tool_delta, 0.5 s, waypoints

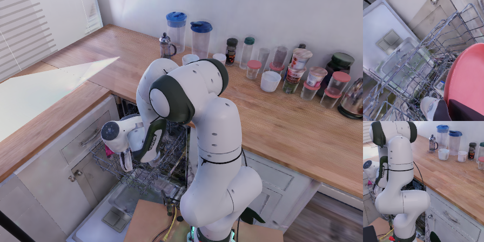R -242 940 721, 1 92 40, -23 -39 89, 5. Camera 871, 0 71 71, 100 0 0

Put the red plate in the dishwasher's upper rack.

R519495517499503494495
